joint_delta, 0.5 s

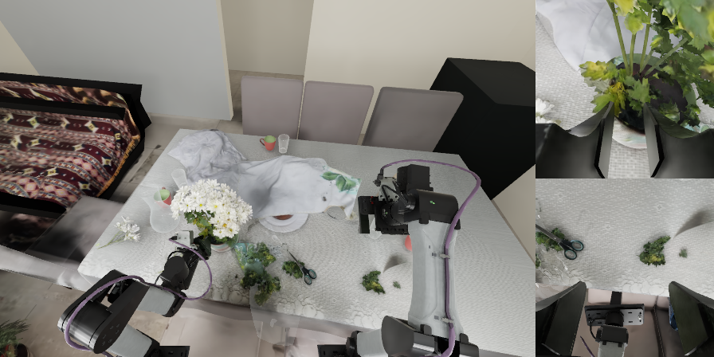R joints -12 87 111 -86 -5 -9, 281 -362 312, 47 -2 -88, -4 -100 0, 87. L joints -22 94 14 78 -14 -13, 362 195 112, 99 -14 -4, -13 -97 21, 30. Camera -55 -34 893, 68 -1 -73, -1 -100 1

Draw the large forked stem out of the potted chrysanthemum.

L499500504507499498499
